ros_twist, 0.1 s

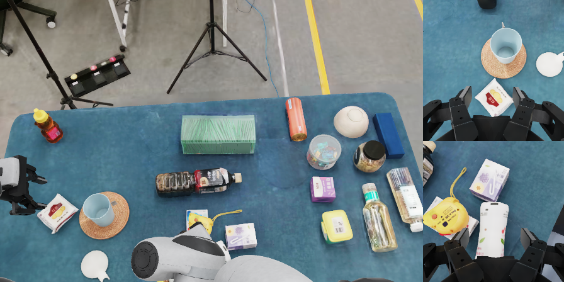R 292 -8 120, 22 -33 -92, -85 -52 -2, 73. L 445 431 212, 16 -33 -93, -98 -14 -12, 59. Camera 54 -42 1178, 49 1 -87, -2 -100 -2

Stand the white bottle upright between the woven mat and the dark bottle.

right_twist: {linear: {x: -0.058, y: 0.132, z: -0.021}, angular: {x: -0.12, y: -0.09, z: -0.21}}
right_gripper: {position: 0.073}
left_twist: {linear: {x: 0.000, y: 0.000, z: 0.000}, angular: {x: 0.00, y: 0.00, z: 0.00}}
left_gripper: {position: 0.060}
